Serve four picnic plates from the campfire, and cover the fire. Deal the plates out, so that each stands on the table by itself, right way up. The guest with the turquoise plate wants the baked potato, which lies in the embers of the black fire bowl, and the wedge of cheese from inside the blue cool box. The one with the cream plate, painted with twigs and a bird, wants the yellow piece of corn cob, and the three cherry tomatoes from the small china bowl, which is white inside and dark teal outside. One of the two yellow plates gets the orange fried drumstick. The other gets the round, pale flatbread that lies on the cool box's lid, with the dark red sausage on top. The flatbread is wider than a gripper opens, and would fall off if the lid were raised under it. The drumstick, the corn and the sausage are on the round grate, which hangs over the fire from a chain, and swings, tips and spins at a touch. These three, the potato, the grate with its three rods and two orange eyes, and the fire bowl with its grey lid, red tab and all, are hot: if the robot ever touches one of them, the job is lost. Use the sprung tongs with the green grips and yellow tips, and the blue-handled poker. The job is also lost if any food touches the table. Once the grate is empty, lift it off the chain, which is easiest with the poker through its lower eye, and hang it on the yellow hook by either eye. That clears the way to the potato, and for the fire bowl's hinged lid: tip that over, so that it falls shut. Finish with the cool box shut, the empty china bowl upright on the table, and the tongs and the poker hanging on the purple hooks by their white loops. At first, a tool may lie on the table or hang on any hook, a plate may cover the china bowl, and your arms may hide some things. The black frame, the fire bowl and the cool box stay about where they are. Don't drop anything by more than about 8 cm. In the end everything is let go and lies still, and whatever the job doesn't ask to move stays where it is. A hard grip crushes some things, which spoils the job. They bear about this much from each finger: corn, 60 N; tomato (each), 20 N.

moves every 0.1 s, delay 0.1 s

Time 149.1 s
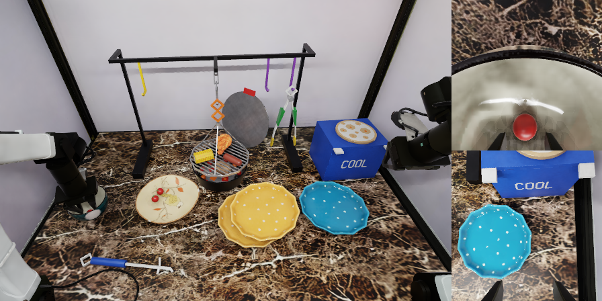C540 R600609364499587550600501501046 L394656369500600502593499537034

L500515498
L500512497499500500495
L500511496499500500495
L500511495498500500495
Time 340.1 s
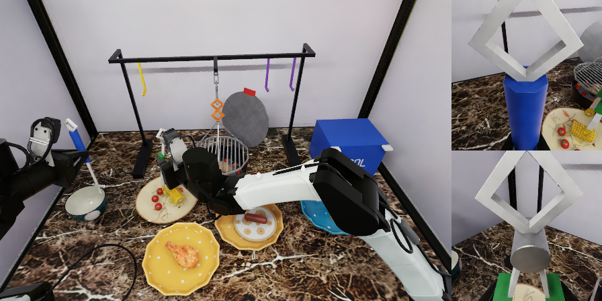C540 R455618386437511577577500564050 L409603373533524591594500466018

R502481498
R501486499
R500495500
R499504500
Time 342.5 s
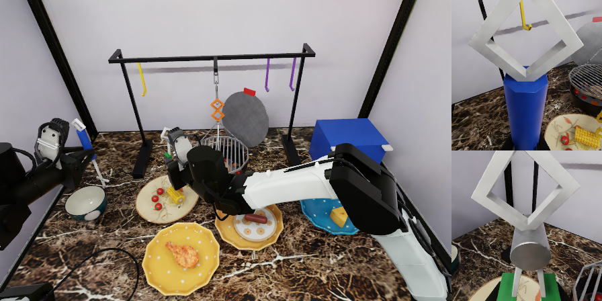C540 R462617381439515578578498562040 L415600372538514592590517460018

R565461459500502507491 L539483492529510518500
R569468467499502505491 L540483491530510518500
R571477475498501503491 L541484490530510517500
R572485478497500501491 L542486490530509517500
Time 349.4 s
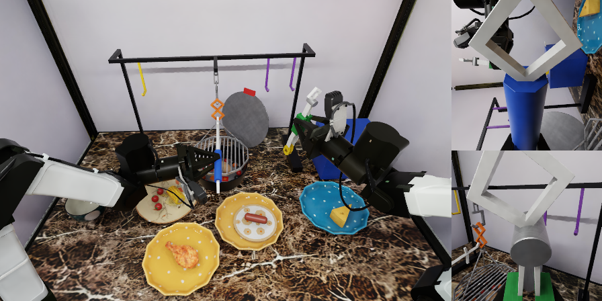C540 R543587382450488586586501550031 L493607370597497522500599513018

R499493497503500501500
R500496498
hold
hold
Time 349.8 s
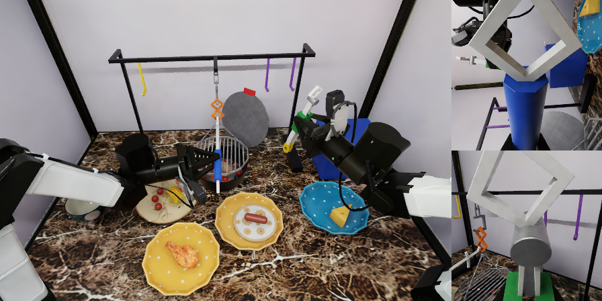C540 R542585382451485586587501550031 L493607370597497523500599513018

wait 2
L501500500
L502499501
L502499504
L502499506
L501500508
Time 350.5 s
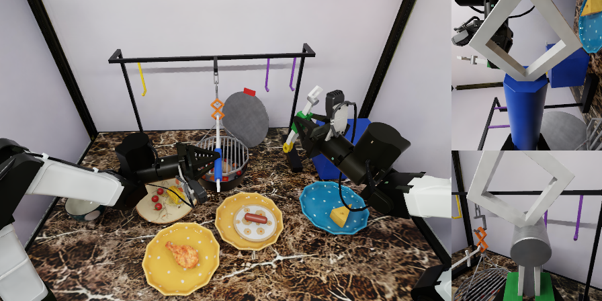C540 R542585382451485586587500550031 L493606370597496523501599514018

L500502508
L500502509
L501502509
L501501510
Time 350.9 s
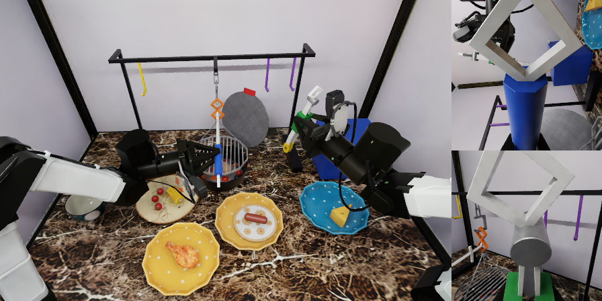C540 R542585382451485586587500550031 L493605373597495523501599514018

L500500510
L500500510
L500499510
L501498507
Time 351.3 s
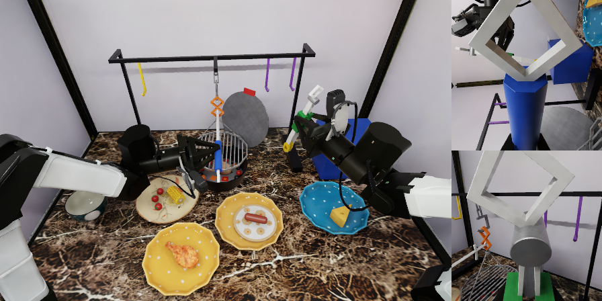C540 R543584382451485586587501550031 L493604376597496523501599513018

L501496504
L501495501
L500493500
L500491500
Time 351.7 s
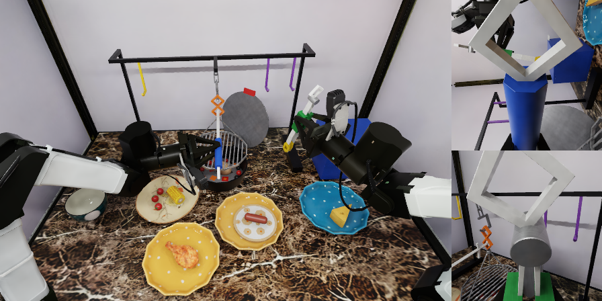C540 R543584382451485586587501550031 L493603378597496523501599513018

L500491499
L499490498
L499488498
L498489497
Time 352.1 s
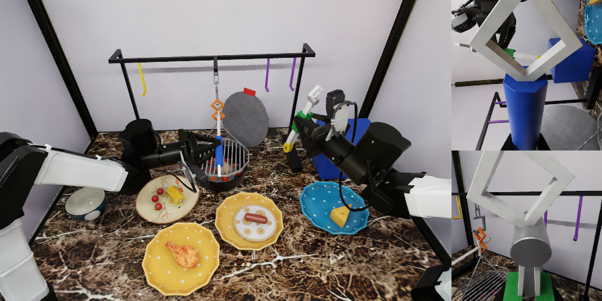C540 R543585382451485586587500550031 L494602378597497523501599512018

L498489497
L498490497
L498491497
L498491497
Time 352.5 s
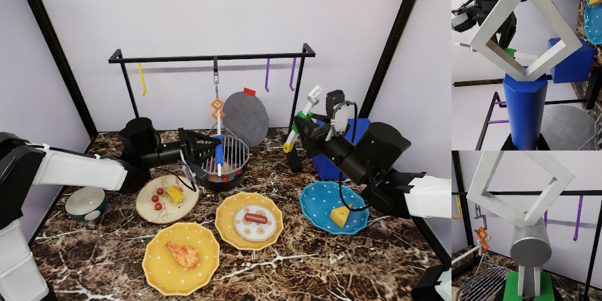C540 R543585382451485586587500550031 L494602378597497523500599512018

L498491497
L498491497
L499493498
L499494499
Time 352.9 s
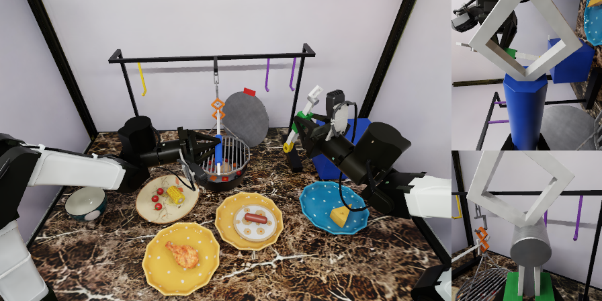C540 R543585382451485586587500550031 L493601378597498523499599511018

L500495499503499499500
L500495500503499499500
L500495500503500499500
L500496499503500499500
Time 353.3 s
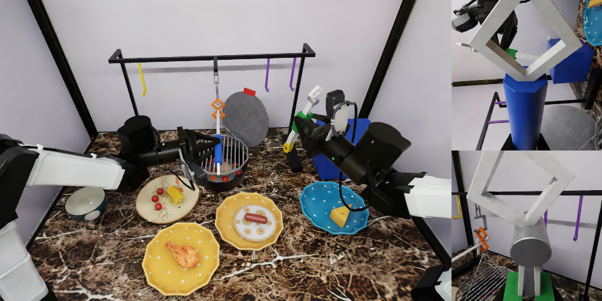C540 R543585382451485586587500550031 L493601378597498523499599510018

L500496499503500499500
L500496499
L500496499
L500496499
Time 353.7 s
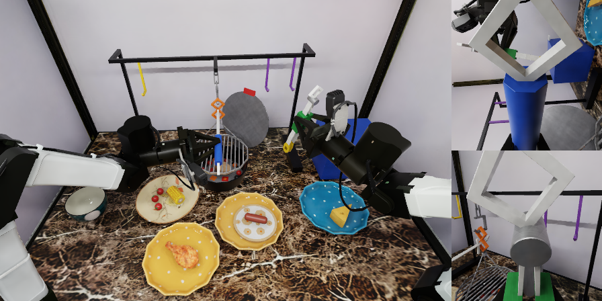C540 R543585382451485586587500550031 L493600378597498523499599511018

L500497500
hold
hold
hold
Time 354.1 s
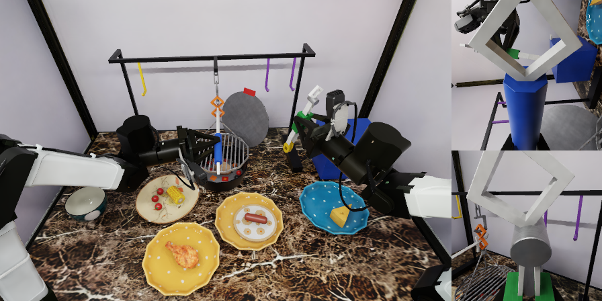C540 R543585382451485586587500550031 L493599377597497523500599513018

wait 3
L500499499
L500496498
L499494496
L499493494
L499494492
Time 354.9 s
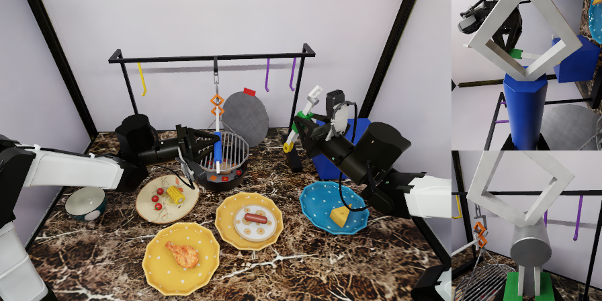C540 R543585382451485586587500550031 L493598377597496523501599514018

L500497490
L500496488
L501495485
L502495482
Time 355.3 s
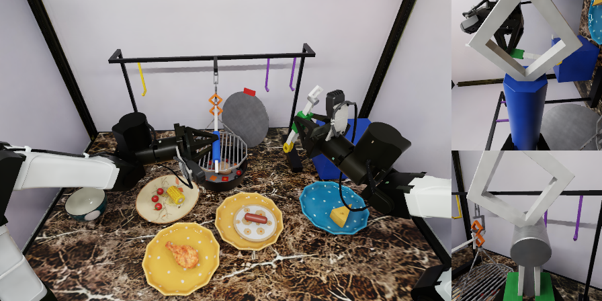C540 R543585382451485586587500550031 L492597376597497523500599512018

L503494480
L502495478
L502495478
L502495484
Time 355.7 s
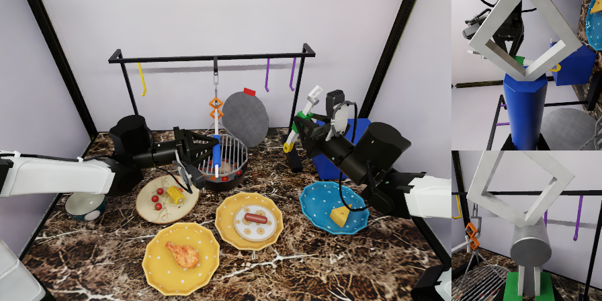C540 R543585382451485586587500550031 L493597371597499523499599511018

L502495486
L501495488
L500496487
L500496490
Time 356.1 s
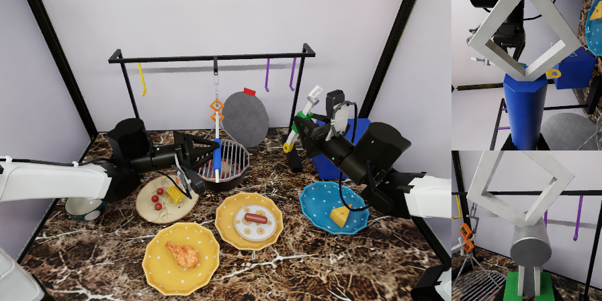C540 R543585382451485586587500550031 L493596367598498522499599511018

L501497491
L501498491
L501498489
L501498490
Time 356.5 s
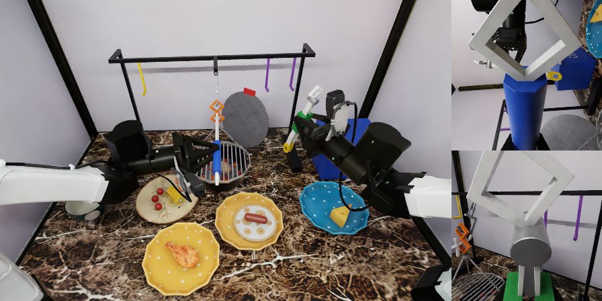C540 R543585382451485586587500550031 L493596365597498522499599511018

L501499492
L501500495
L500501497
L500501498
